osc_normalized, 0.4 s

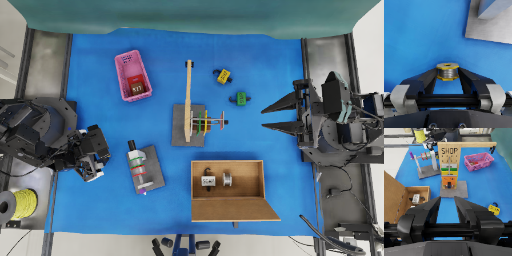R -3 -197 247, -1 90 -43, 100 1 0, 25. L -81 271 25, 15 -31 -94, -89 -46 0, 37. Camera -132 -15 771, 19 0 -98, 2 -100 1

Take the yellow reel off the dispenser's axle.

[0.000, 0.000, 0.000, 0.000, 0.000, 0.000, 0.27, 0.119, -0.153, 0.239, 0.086, 0.113, 0.139, 0.17]
